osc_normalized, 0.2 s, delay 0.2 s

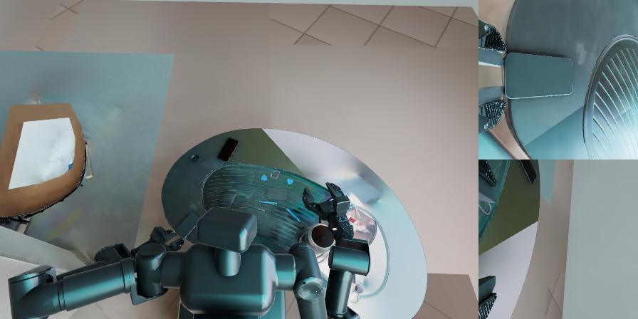R 370 -337 212, 93 25 -28, 25 -97 -1, 82. L 180 251 10, 53 -40 -75, -60 -80 0, 25. Camera -109 -35 1261, 49 1 -87, 3 -100 0

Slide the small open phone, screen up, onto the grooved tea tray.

[0.000, 0.000, 0.000, 0.000, 0.000, 0.000, -1.00, 0.014, -0.007, 0.014, 0.000, 0.000, 0.000, 0.37]
